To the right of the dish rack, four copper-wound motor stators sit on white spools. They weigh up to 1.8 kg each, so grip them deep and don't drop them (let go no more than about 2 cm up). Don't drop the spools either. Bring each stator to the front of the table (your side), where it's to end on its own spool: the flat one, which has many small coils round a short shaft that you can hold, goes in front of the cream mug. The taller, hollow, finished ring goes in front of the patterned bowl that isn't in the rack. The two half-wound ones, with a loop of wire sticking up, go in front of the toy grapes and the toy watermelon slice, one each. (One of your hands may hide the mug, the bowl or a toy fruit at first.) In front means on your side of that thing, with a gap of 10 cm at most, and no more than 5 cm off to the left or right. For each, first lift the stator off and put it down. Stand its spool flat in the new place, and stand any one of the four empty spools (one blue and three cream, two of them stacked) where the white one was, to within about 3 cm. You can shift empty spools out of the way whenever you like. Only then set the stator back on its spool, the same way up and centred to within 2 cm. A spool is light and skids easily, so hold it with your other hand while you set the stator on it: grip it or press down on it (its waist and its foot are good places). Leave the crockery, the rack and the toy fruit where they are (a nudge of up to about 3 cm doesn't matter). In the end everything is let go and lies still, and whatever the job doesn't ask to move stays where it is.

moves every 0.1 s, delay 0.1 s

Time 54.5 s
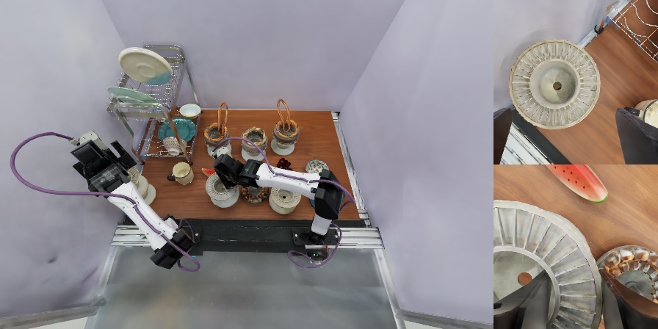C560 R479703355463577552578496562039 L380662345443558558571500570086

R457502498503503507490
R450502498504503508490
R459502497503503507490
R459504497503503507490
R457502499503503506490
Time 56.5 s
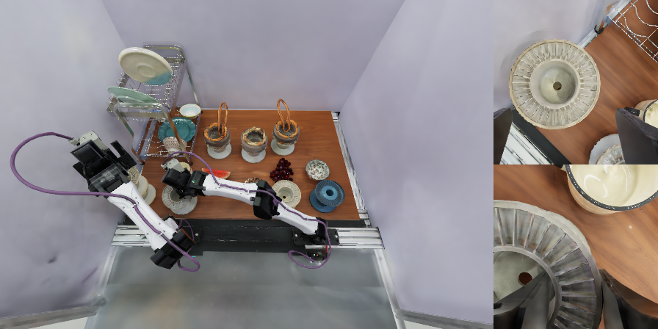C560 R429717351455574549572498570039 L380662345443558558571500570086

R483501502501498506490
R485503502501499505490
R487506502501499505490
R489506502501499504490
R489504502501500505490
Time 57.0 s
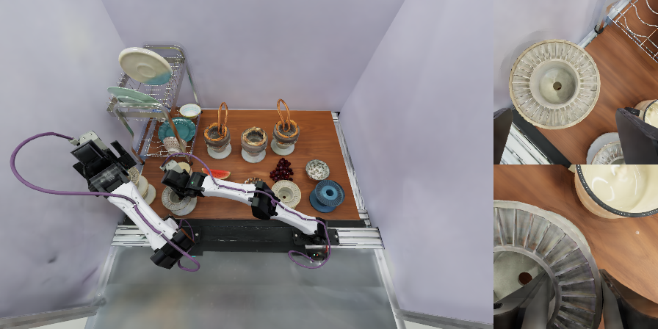C560 R427720351453574548569497572039 L380662345443558558571500570086

R491503502500500504490
R492503502500501504490
R493504502500501504490
R493504502500501504490
R493504502500501503490
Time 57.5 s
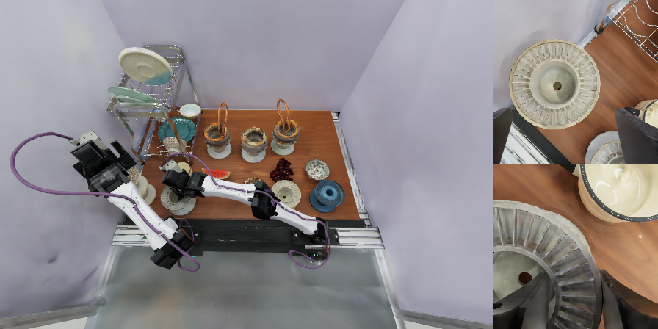C560 R426720351452573548569498573039 L380662345443558558571500570086

R494502502500501503490
R496502501
R497501501
R498501501
R500502500
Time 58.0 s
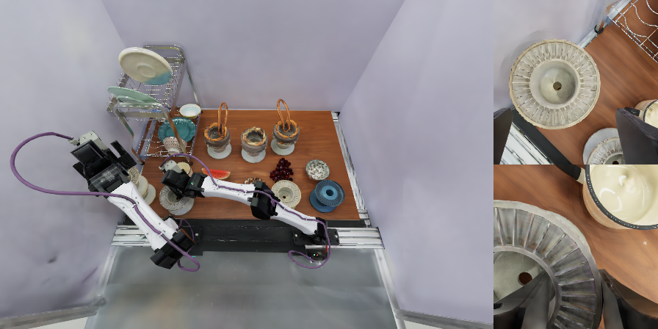C560 R425720352450572548569499573039 L380662345443558558571500570086

R501503500
R501502500
hold
hold
hold
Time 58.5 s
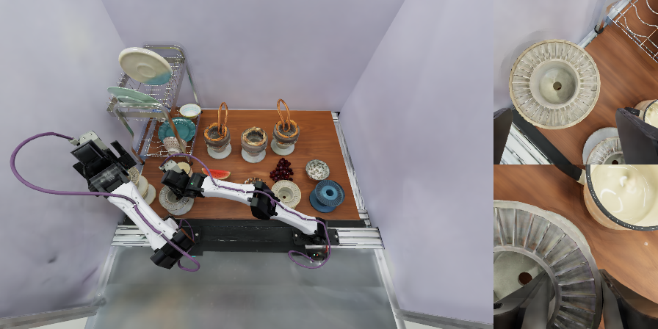C560 R424720352450572548569500572039 L380662345443558558571500570086

hold
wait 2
R501501500500500499520
R501501500500500499520
R501501500500500499519
hold
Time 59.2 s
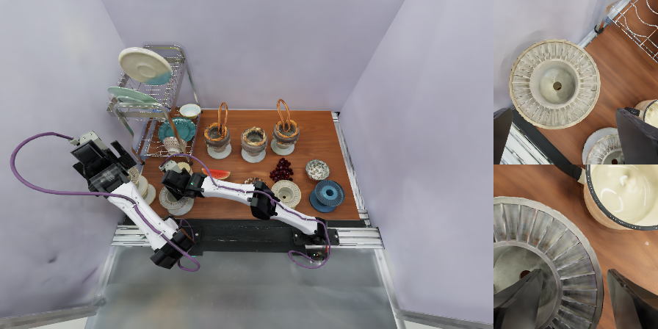C560 R424721352450572548569500572057 L380662345443558558571500570086

R501498501
R501497501
R501496500
R502486500501500501500
R502475500502500503500
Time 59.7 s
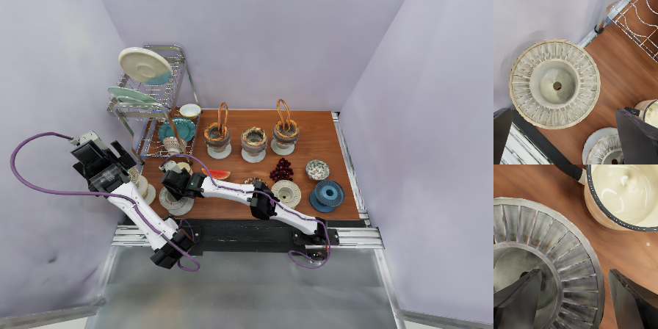C560 R424721352450572548569500572058 L380662345443558558571500570086

R503460500502501506500
R503445500503502508500
R518440500502506505516
R532440500500509500516
R532448499499509499512
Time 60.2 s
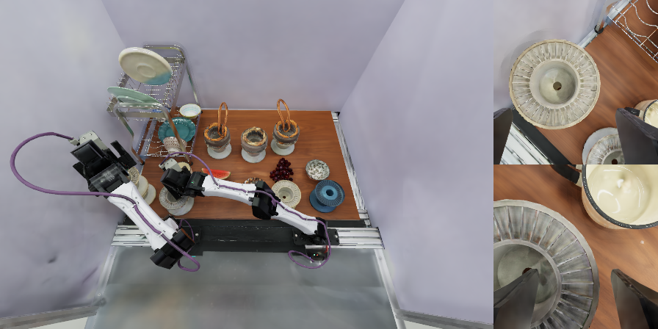C560 R426716352450571549571501571067 L380662345443558558571500570086

R541461499498510497500
R547472499498510495500
R555477500497511494500
R544476501499510497500
R543476502500510499500
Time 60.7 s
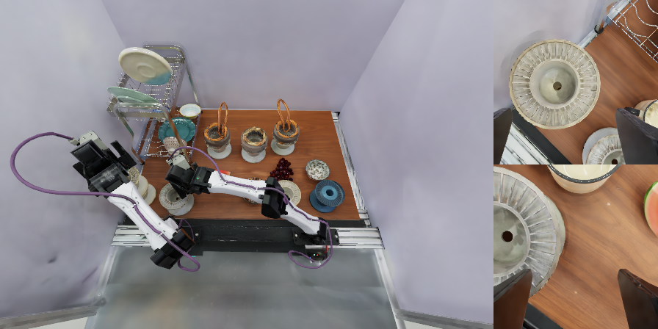C560 R439708350459576551577498564074 L380662345443558558571500570086

R547481504500511500500
R555486505499511499500
R542482507500510502500
R538478508502510504500
R539480507502510505500
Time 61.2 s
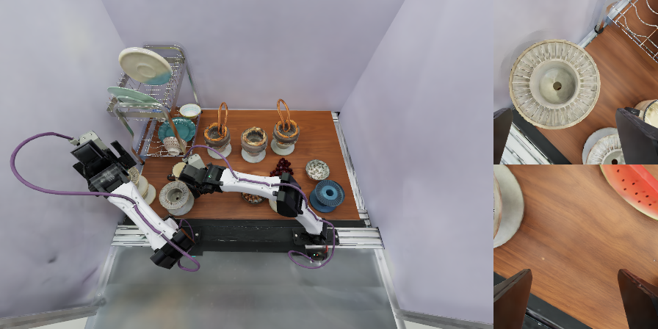C560 R455706349469580552583496556074 L380662345443558558571500570086

R549487504501510502500
R540487505501509503500
R539485507502509504500
R541487506502509503500
R550492504501510501500
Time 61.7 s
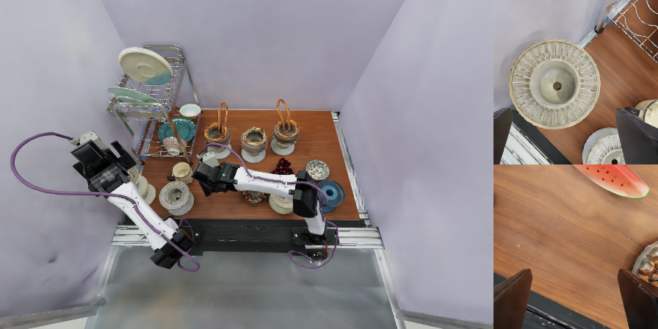C560 R469704349473580554587497549074 L380662345443558558571500570086

R541491504501509502500
R542490505501509502500
R545492504501509501500
R553495503500510500500
R544495503501509500500
